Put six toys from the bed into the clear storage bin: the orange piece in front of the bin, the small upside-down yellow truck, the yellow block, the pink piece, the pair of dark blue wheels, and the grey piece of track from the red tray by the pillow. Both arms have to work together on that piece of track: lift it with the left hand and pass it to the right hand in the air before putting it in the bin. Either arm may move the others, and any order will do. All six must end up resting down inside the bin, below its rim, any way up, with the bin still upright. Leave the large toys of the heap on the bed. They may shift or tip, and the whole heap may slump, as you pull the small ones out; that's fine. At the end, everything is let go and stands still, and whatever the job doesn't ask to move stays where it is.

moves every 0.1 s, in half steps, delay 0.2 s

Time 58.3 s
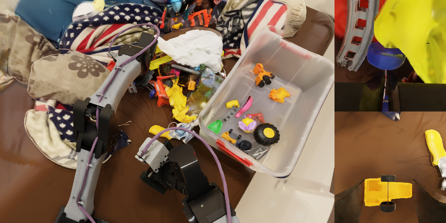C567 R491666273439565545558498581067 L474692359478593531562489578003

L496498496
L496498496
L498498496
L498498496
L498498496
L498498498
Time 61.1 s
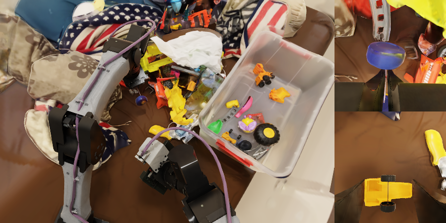C567 R491666273439565545558498581067 L470675347486595529589499546003

L514450521515494485498
L514450521515494485498
L512450521515494485498
L510454519513494487498
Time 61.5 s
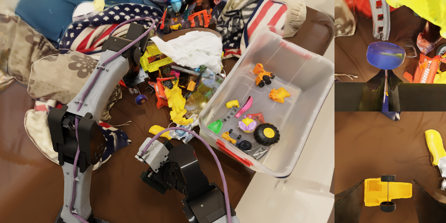C567 R491666273439565545558498581067 L470674348487594530589498546003

L507466515511496491498
L503484510506496496498
L502500504
L500506502
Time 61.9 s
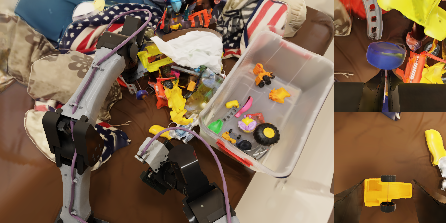C567 R491666273439565545558498581067 L472667350491593535588491547003

L500508500
L500508500
L498508500
L498508500
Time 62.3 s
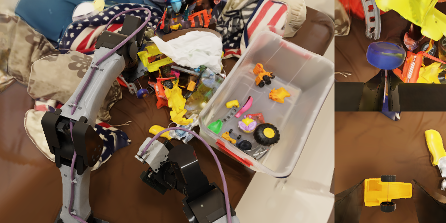C567 R491666273439565545558498581067 L472667350492593536587489548003

L500508500
L498508500
L498508500
L498508500
L500508500
L500508500
L500508500
L500506500
L498508500
L500506500
R516484501502506500490 L520492496502506498498
R532468502504510498490 L542476495508512493498
R546450502506516498490 L564460493511520491498
R557430510512522497490 L579444486513524487498
R559422515516524497490 L593430481515530485498
R563426513514524497490 L593416485519530482498
R565432513512524495490 L591408485521530482498
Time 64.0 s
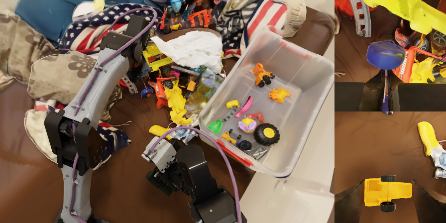C567 R497661272443566549563497578067 L478666350496592539589486542003

R567434511512524495490 L591406483523530480498
R565434511514524497490 L591406481523530480498
R567436511514524497490 L590406477520530478498
R569438511512524495490 L590400477522530478498
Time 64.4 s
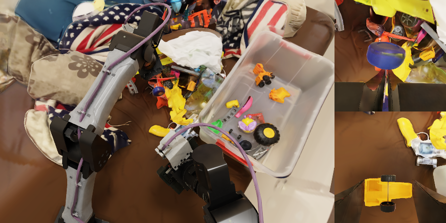C567 R506652274450565557571494570067 L491659350507589545593477530003

R571440511510524495490 L592402477522530476498
R573442510510524497490 L592408475522530476498
R573444510512522497490 L594412473522532476498
R573448510512520497490 L592414469520532476498
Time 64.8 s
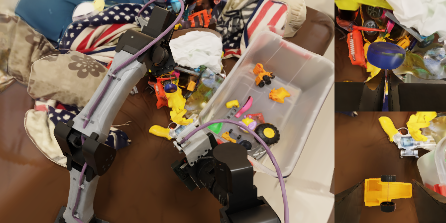C567 R516645276457564564579491561067 L503650350520583551593467517003

R573450510510518495490 L594412469520532476498
R575454510510518497490 L594416469522532476498
R571458511508516499490 L596430470520534476498
R569466511506514500490 L596448464516534479498
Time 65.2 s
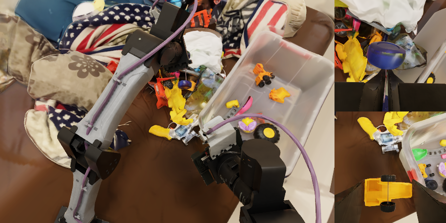C567 R528638279467562571586489549067 L516641349535575557590456502003

R565470513506510502490 L598448464516534479498
R566480517504510504490 L599456462517534481498
R566486517500508504490 L601464462517534483498
R564488517500508504490 L601482462517534485498
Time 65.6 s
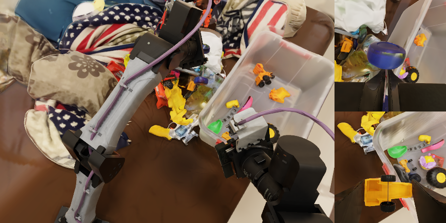C567 R540633282475559577591488539067 L529632347551563559583447485003

R562486519502508504490 L601494462517534489498
R562488519502508506490 L599512456516532495498
R562488521502510506490 L597534454514532503498
R564488521502510506490 L593554453515528511498
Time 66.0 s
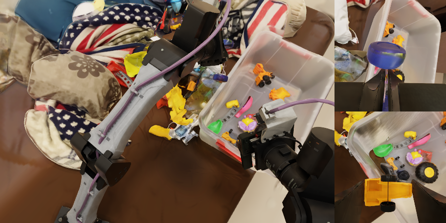C567 R552631286480558579595491530067 L544625345565549559574441467003

R562488523502510506490 L587564453517526517498
R564486525502510506490 L575570456520520525498
R562488527502510504490 L565582459520516531498
R562490529502512504490 L552594468523510536498
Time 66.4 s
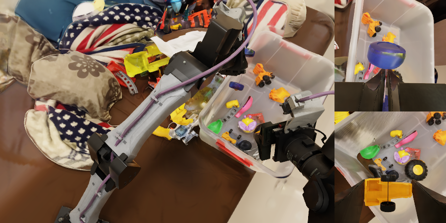C567 R564631290485558580597495522067 L558629340571545555570447453003

R562492529500514506490 L544596472523508538498
R565492531500516506490 L530598476523504542498
R565492533500518506490 L525604480524504544498
R563494535500520506490 L517604483521502542498
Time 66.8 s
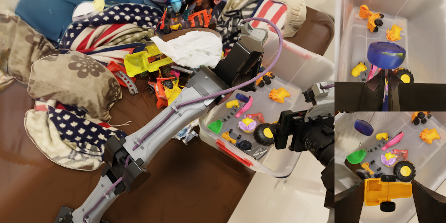C567 R575630296490558581599497515067 L566640335567549556574463444003

R563494537500522504490 L513602485519502543498
R565496539498524502490 L507600487515504541498
R567498539498526502490 L503596490513504537498
R565500539498528502490 L501580492511506533498
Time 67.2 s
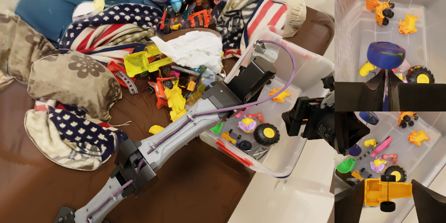C567 R584629303495557582600499506067 L569653333558555561579483440003

R561502537496528502490 L499568490510506529498
R557502538496528502490 L501564490506506526498
R555502536496528502490 L503560490504508522498
R549506532496528502490 L505554490503508518498
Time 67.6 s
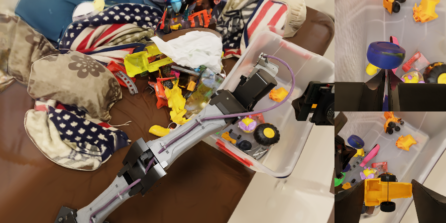C567 R593629311504558582600500495067 L569666333549560563579498439003

R545506531496528502490 L505546490501508516498
R538508529496526502490 L507538487503506512498
R536506529496526502490 L509536485503506508498
R530508528496522500490 L509534485502504506498
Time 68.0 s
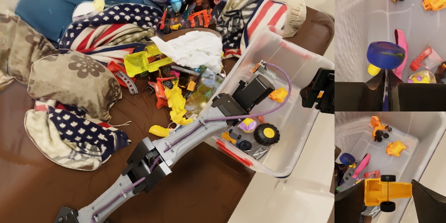C567 R600629318512558581599501484067 L568674334545564562578504438003

R524508530496520500490 L502542480499504508498
R518508527496518500490 L504536480498504506498
R514508527496518500490 L504536478498506506498
R514508523496516502490 L504524478498506504498
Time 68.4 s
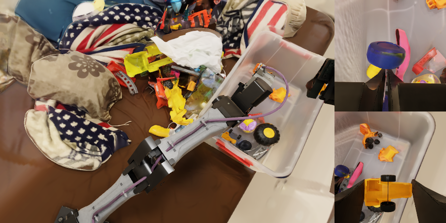C567 R606630323520558579597502474067 L568678335545563563578505438003

R512506521496514500490 L504516478498506506498
R507506513496512500490 L502510476498506506498
R505506512498510500490 L502510476498506506498
R503506514498510500490 L502510476498506506498
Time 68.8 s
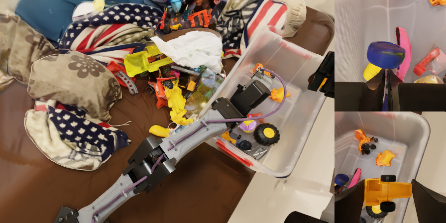C567 R609630327525559577595502468067 L568681335545563563578506438003

R503506510498508500490 L502510478498504506498
R503510512496508500490 L502510478498504504515
R503510512496508500490 L502508480496504504515
R501510512496508500490 L503502488498502500511
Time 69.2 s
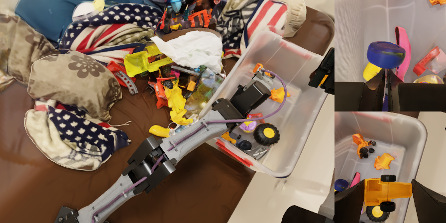C567 R610630329527559576594502465067 L568681334545563563578507438004

R498510506496506500490 L508480501
R496508502 L505480508
R496506500 L503480508
R496506500 L502482506
